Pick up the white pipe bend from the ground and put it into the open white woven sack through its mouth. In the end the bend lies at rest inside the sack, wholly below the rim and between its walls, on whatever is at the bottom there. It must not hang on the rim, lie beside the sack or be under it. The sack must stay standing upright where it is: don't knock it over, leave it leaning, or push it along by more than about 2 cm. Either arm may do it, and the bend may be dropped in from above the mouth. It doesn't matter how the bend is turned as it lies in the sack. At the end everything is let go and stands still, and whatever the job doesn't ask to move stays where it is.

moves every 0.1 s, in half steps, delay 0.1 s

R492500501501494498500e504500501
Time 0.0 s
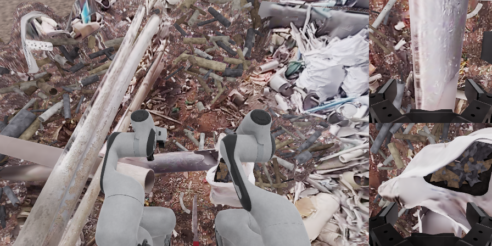C557 R556719357498599512499512401085e558657230 L452736359500600500500500400085e452651241

R469500504501480496500e520498503
R438498505500462490500e541494509
R409498502501448486500e559492518
R390494500504438482500e567490527
R379494492505430481500e570490534
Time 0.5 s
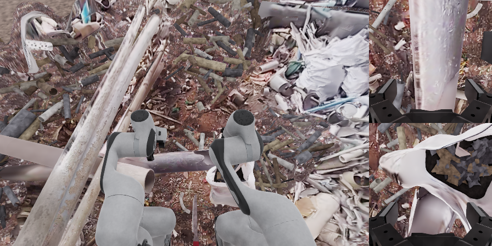C557 R538719358503599514539512409085e567656233 L452736359500600500500500400085e452651241

R375492481505426481500e568490543
R377492472506428482500e561490548
R386490467508434483500e551490548
R403492465508444486500e539492544
R429494470506458489500e526494535
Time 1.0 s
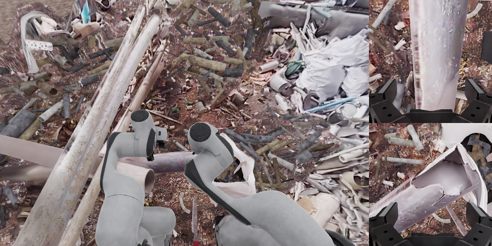C557 R507717349507597524587506452085e581654242 L452736359500600500500500400085e452651241

R461496482502476494500e513496523
R488498496500492497500e504498511
hold
hold
hold
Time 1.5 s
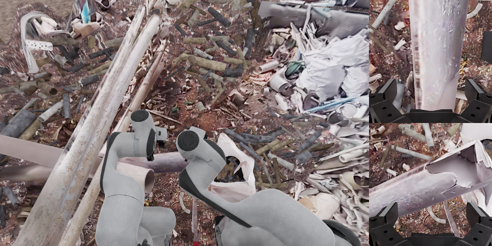C557 R502716347507596526592504461085e584653246 L452736359500600500500500400085e452651241

hold
R483524492505496497475
R471550482509492495475
R460568476511490493478
R479540488505494497487
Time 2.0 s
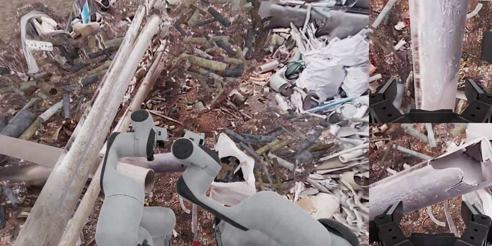C557 R497725344509595531594502467064e583653246 L452736359500600500500500400085e452651241

R481532492510492497500
R475544486517486495500
R469562475518482494500
R472562478516482500500
R473554486513482505500
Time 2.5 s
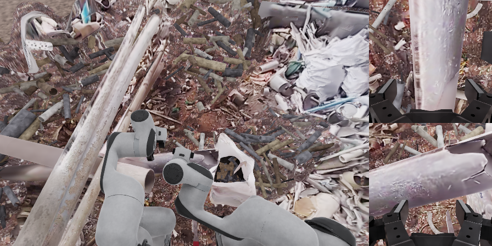C557 R491736340508590543598501479060e581652247 L452736359500600500500500400085e452651241

R477556484513482505500
R478560480506484505500
R472558483501486506500
R470564484496484505500
R482540491498490503500
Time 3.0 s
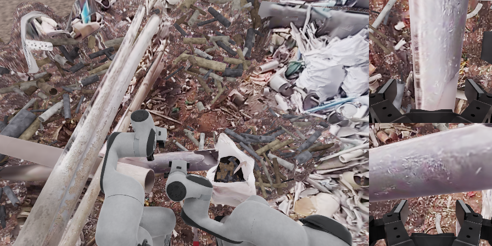C557 R483752335497588547600506496060e578650249 L452736359500600500500500400085e452651241

R486538489495494503500
R480546487492492504500
R473570479489488504500
R483546489493494502500
R487538490493496502500
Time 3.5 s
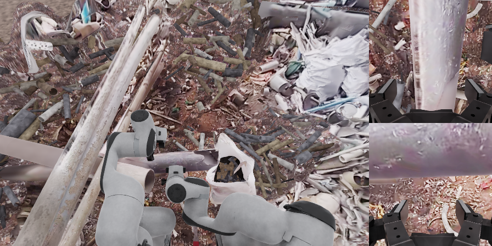C557 R479765331491591540600508502060e568646258 L452736359500600500500500400085e452651241

R484546482489494504500
R478570473483492505500
R488544486490496503500
R491538488490496503500
R489546481488496503500e462496549
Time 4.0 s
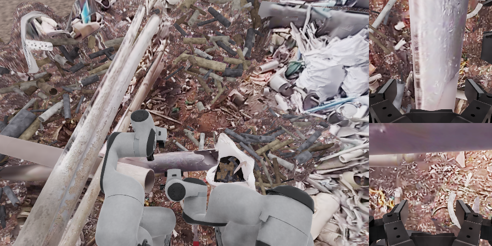C557 R475776327488594531599511506060e557644268 L452736359500600500500500400085e452651241

R488572470482494504500
R491544485489498501500
R493536487490498503500
R494546478487498500500
R496570466482496501500
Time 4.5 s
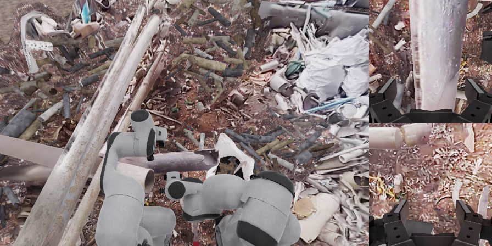C557 R473790320486597518599512508060e547644279 L452736359500600500500500400085e452651241

R494542482489498501500
R497534488492498501500
R504548478488496499500
R503570467482494496500
R498542486488496499500
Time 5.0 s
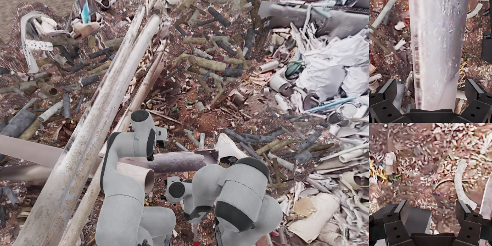C557 R474805313487599505599512511060e534649291 L452736359500600500500500400085e452651241

R503536492493490492500
R515548484493482487500
R513552480493486487500
R513546503494482488500
R523538513498474486500
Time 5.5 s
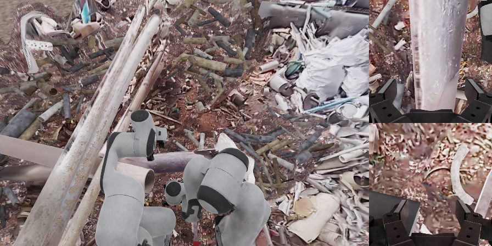C557 R477816310497600498597503524060e524655302 L452736359500600500500500400085e452651241

R523534510497482490500
R515526514498490493500
R515518514501492493500
R516520515500494490500
R511518511499496494500
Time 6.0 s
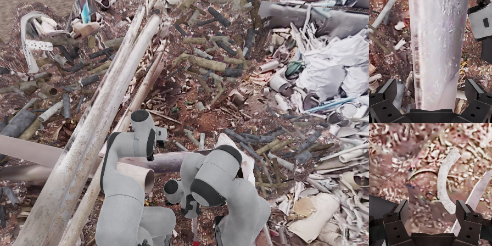C557 R482823313507600497593495535060e520659307 L452736359500600500500500400085e452651241

R510514510499496494500
R508510509
R509510507501496496500
R508510506500496497500
R505510507499498494500
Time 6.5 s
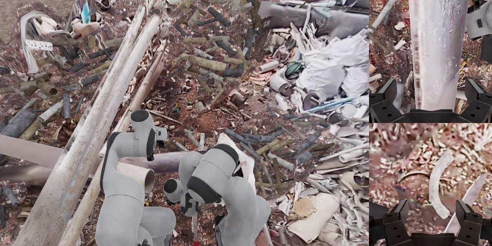C557 R485826315511599497592491539060e518662309 L452736359500600500500500400085e452651241

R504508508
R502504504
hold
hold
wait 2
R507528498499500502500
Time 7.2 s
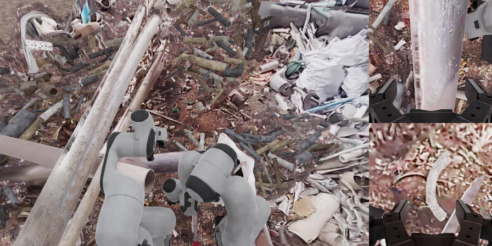C557 R485827316513599497592489539060e515664310 L452736359500600500500500400085e452651241

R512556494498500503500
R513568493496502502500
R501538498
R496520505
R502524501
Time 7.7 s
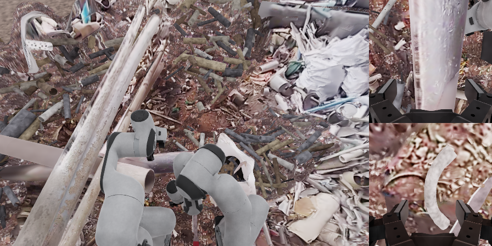C557 R487838315512599495592491538060e507673313 L452736359500600500500500400085e452651241

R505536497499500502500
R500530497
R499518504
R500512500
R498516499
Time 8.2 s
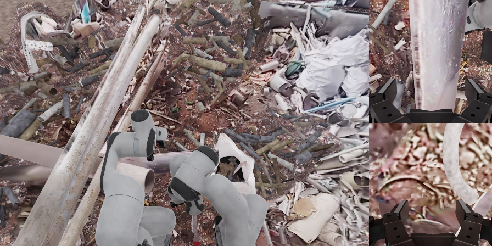C557 R488844314511599494592492539060e502678314 L452736359500600500500500400085e452651241

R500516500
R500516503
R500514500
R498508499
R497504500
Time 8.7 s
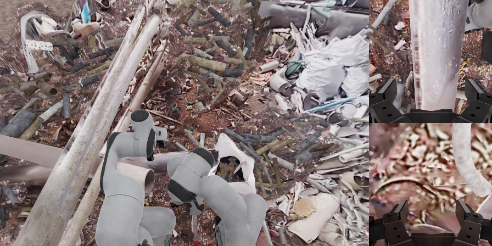C557 R489848314511599494592492539060e500681313 L452736359500600500500500400085e452651241

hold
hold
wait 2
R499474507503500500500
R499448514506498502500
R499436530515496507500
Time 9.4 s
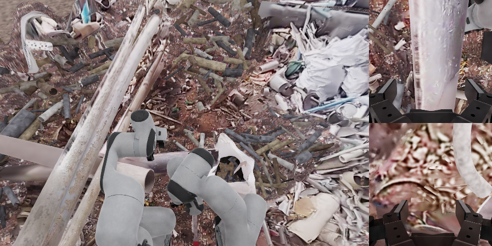C557 R488843316510599496592492539060e499679309 L452736359500600500500500400085e452651241

R501446541521494509500
R496470550525492507500
R496480558528494504500
R501502567524494496500
R505518555517494491500
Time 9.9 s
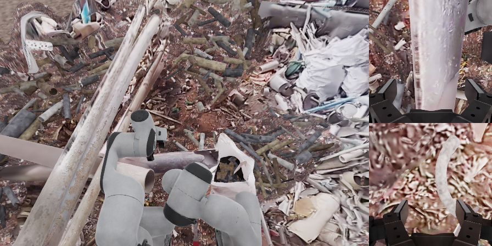C557 R487835330506598518590487542060e495675293 L452736359500600500500500400085e452651241

R500518536509498492500
R501520524505500494500
R507526511501500493500
R504532511499500492500
R501526511
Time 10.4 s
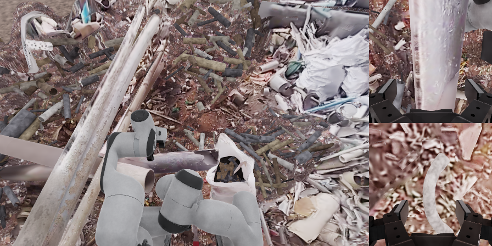C557 R488841336513597522588479542060e490681290 L452736359500600500500500400085e452651241

R501514508
R503512502498500499500
R503514500
R502516504
R502516504
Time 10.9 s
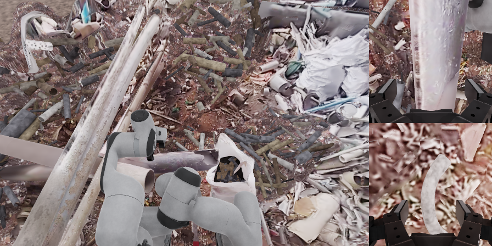C557 R489845337515597521588477542060e488685293 L452736359500600500500500400085e452651241

R502516501500500497500
R500510500
R499504502
hold
hold
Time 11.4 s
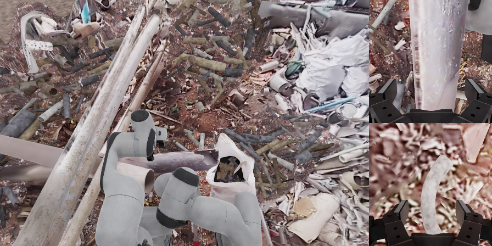C557 R489847338516596522587476542060e487687294 L452736359500600500500500400085e452651241

hold
hold
R501502498499500502460
R500502500499500502460
R500502500500500500460
R500500500500500500460
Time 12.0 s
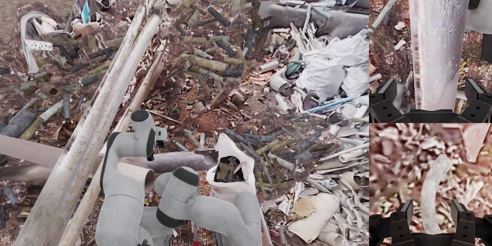C557 R489847338515597521588477542039e487687294 L452736359500600500500500400085e452651241

R498500499500500500461
R500500500500500500470
R500500500500500500479
R500500500500500500480
R500500500500500500480
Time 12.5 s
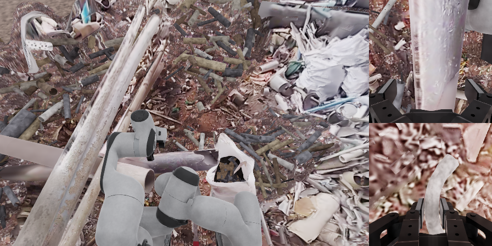C557 R489847338515597521588477542020e490683295 L452736359500600500500500400085e452651241

R493466469493502502490
R484434439487506507490
R482406422483506509490
R487410429483506509490
R486420430483506512490
R481418434485508513490
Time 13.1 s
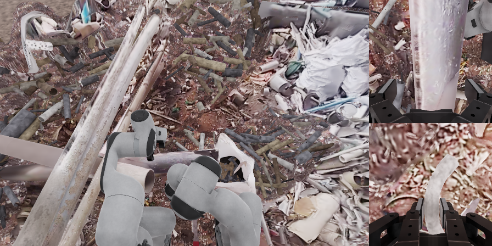C557 R484827320507599507591491540020e508664298 L452736359500600500500500400085e452651241

R479418443488516516490
R477424451489522517490
R482444471493526515490
R488458486495532509490
R490472500499534507490
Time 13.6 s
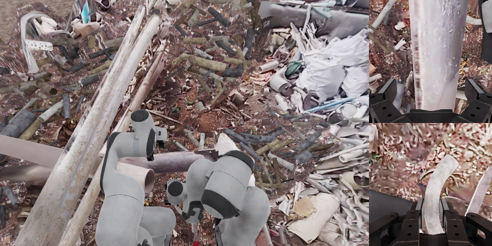C557 R478810311494600500598506518020e528651296 L452736359500600500500500400085e452651241

R493478502502534504490
R498482506505536504490
R497480508505536504490
R499468514506534505490
R502462520508534503490
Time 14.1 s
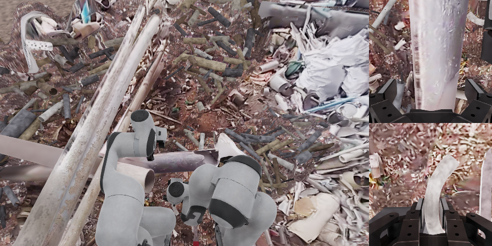C557 R476804313491599506598510485020e535648289 L452736359500600500500500400085e452651241

R509446527510534500490
R512438530513532500490
R520426533517532498490
R527424534518532496490
R529418528518530496490
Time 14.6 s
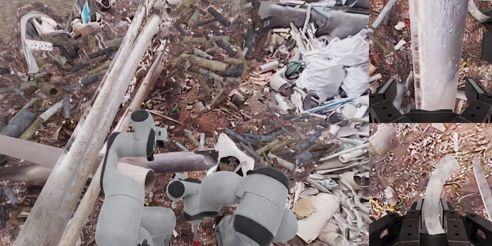C557 R480788321495598520589513457020e552644276 L452736359500600500500500400085e452651241

R528414522518530496490
R534412512515532497490
R536408506514534498490
R536402503511532499490e592534422
R537398501510530497490e581540429
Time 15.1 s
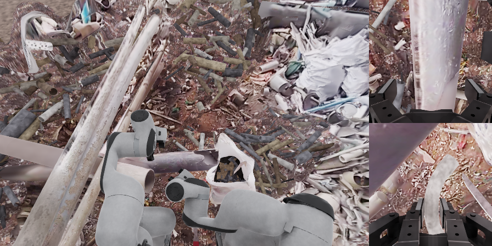C557 R489764325505594534573520435020e575647258 L452736359500600500500500400085e452651241

R533396513504524495490
R531398522502518494490
R530402536499512492490
R531404542499508492490
R533408552499504492490
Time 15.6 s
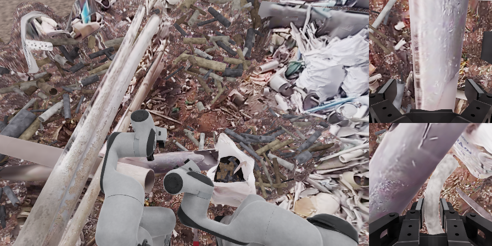C557 R497737332515593534563518424020e587654248 L452736359500600500500500400085e452651241

R536412554497500490490
R546418554495496493490
R550418557494492495490
R559424554492486497490
R566430549491482495490
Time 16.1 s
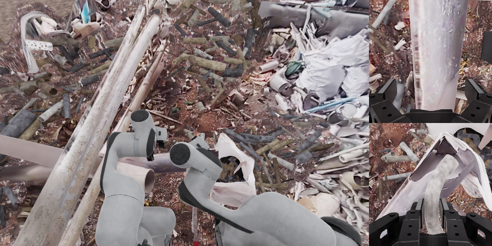C557 R509716346519593531568511427020e588655247 L452736359500600500500500400085e452651241

R566448536491476498490
R563462527490470500490
R540482511494478501490
R533492506497478500490
R533498500496468499490
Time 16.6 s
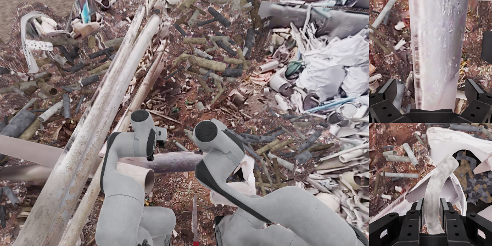C557 R522707352513595529582506444020e596660246 L452736359500600500500500400085e452651241

R548506494497464500490
R553508491499464502490
R552522480500464500490
R558528474498466499490
R539520482500480500490
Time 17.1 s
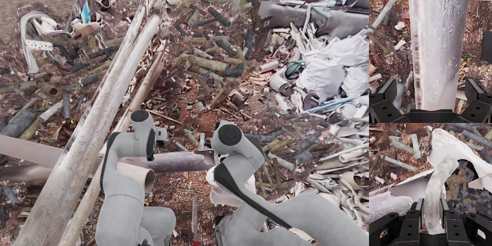C557 R535710349503596529596504474020e609672242 L452736359500600500500500400085e452651241

R535522482500482500490
R537528478500476497490
R545534475500478500490
R530518485502488501490
R520514490500490497490
